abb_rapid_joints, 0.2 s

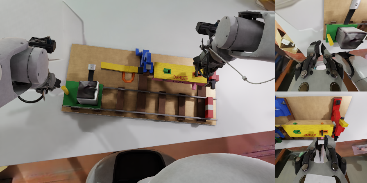R joints 39 -77 -57 -96 84 38 28, 403 -126 169, 0 0 -100, -9 -100 0, 20. L joints -47 -29 72 -110 -27 19 -41, 345 369 150, 7 -1 -100, -11 -99 1, 0. Camera 155 195 868, 23 -14 -96, -3 -99 14
T_ROB_R: MoveAbsJ [39.1,-77.5,-57.3,-95.6,84.3,37.7,27.8], vmax, fine, tool0;
T_ROB_R: g_MoveTo 19.5;
T_ROB_L: MoveAbsJ [-47.5,-28.6,72.4,-109.8,-26.8,18.9,-40.6], vmax, fine, tool0;
T_ROB_L: g_MoveTo 0.0;

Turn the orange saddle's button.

T_ROB_R: MoveAbsJ [39.0,-77.6,-57.5,-95.8,84.3,37.7,27.8], vmax, fine, tool0;
T_ROB_R: g_MoveTo 20.0;
